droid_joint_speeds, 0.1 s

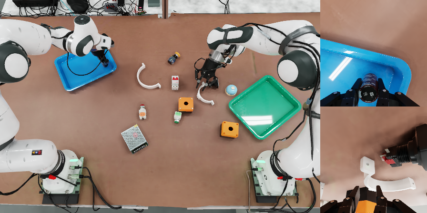R joints 13 40 9 -103 31 108 33, 417 -199 44, -65 33 -69, -47 -88 2, 33. L joints 3 32 -18 -114 17 144 20, 589 374 44, -1 1 -100, -73 -69 0, 32. Camera -76 2 1064, 35 3 -94, 1 -100 -3

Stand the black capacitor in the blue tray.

[0.00, 0.06, 0.00, 0.02, 0.00, 0.04, -0.02, 0.63, 0.00, 0.01, 0.00, 0.00, 0.00, 0.01, 0.00, 1.00]
